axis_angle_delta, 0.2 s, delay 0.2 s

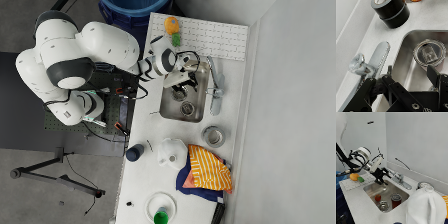R 566 104 103, 53 -54 -65, -84 -28 -46, 66. Camera 468 -71 1131, -2 6 -100, 100 7 -1

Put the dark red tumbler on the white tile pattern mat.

position: -2.0 -1.4 -4.9; rotation: -0.77 0.62 0.15 22.4; gripper: 8.7
